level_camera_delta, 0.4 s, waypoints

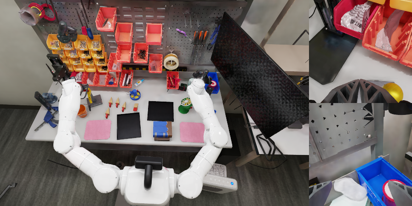R 382 917 844, 44 42 79, 85 11 -52, 66. L -555 980 763, -25 76 61, 92 -2 40, 0. Camera 1198, 1 84 54, 100 -1 0

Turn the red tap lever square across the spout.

R500500500500500500499 L495501489498500501500
